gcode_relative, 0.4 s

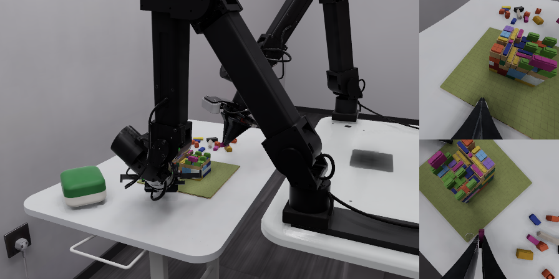R 269 -40 66, 30 32 -90, 74 -68 1, 6. L 345 155 16, 34 -75 -57, -91 -42 1, 0. Camera -72 841 409, 38 -86 -34, -91 -40 0

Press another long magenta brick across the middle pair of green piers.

T1 G91 G1 X23.5 Y79.7 Z19.3 A-0.2 B0.6 C-32.2 S2.0
